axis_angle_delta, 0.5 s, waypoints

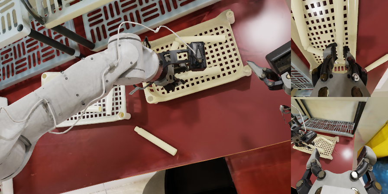R 357 -355 201, 93 24 -28, 26 -97 2, 120. L 396 -117 45, -3 -26 -97, -99 13 -1, 18. Camera 169 -267 857, 23 30 -93, -22 -91 -35

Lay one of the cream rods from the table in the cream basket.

left position: 0.0 0.0 -0.9; rotation: 0.20 0.88 -0.44 0.3; gripper: 3.1
